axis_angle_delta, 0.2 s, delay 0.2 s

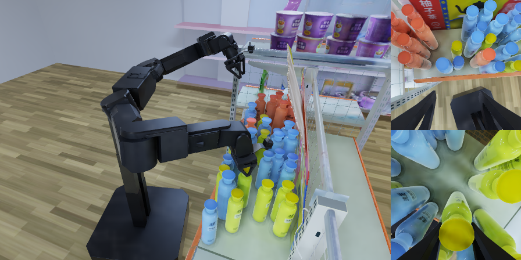R 605 -344 187, 24 6 -97, 30 -95 1, 38. L 587 103 375, 49 -16 -85, -31 -95 1, 57. Base. Camera 498 -961 770, -10 82 -56, 99 12 0

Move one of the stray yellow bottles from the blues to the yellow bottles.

right position: -0.3 -0.4 -1.3; rotation: 0.00 1.00 0.02 0.5; gripper: 0.0
left position: 0.0 0.0 0.0; gripper: 5.9
base: 0.0 0.0 0.0
